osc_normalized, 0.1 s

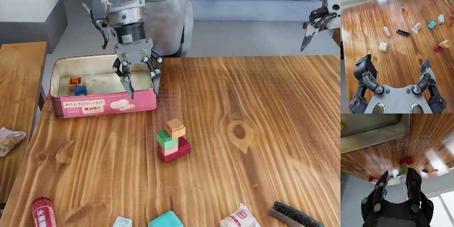R 396 -21 99, 35 18 -92, -1 98 19, 48. L 457 343 215, 78 -22 -59, -29 -96 -2, 121. Camera 992 -11 524, -78 6 -63, 6 100 1

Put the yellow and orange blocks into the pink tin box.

[0.039, 0.040, -0.011, -0.025, -0.041, 0.085, 0.21, 0.000, 0.000, 0.000, 0.000, 0.000, 0.000, -1.00]
